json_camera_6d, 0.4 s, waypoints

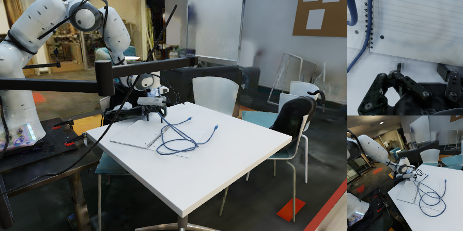R -106 36 1355, 5 90 42, -98 -5 21, 79. Camera 534, -1 -93 -37
{"arm": {"position": [-0.106, 0.036, 1.355], "rotation": [-0.213, 0.424, -0.880, -0.976, -0.050, 0.212], "gripper": 0.079}}

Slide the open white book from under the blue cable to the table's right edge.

{"arm": {"position": [-0.144, 0.072, 1.312], "rotation": [-0.136, 0.381, -0.915, -0.991, -0.038, 0.131], "gripper": 0.079}}
